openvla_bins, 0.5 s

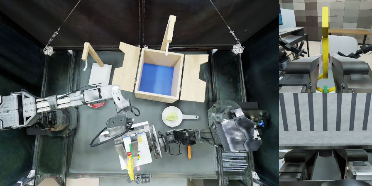R -19 254 699, -96 21 -19, -24 -95 18, 22. L -24 207 443, 22 96 -15, -98 22 -3, 9. Camera 881, -2 -17 -98

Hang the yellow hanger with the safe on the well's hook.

128 128 129 129 128 128 207 128 128 129 128 128 128 0
